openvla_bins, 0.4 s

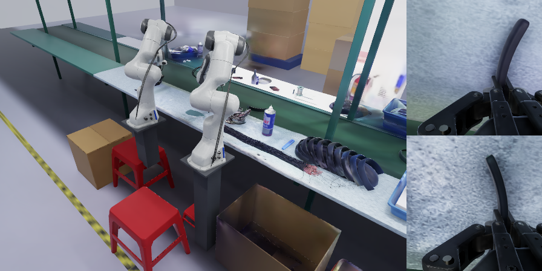R 63 -213 2019, 0 84 54, -83 -30 47, 8. L -400 -464 2409, 0 84 54, -85 -28 44, 8. Camera 1675, 0 -84 -54

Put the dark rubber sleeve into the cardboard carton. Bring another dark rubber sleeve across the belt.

128 115 117 128 128 128 1 130 114 118 128 128 128 0
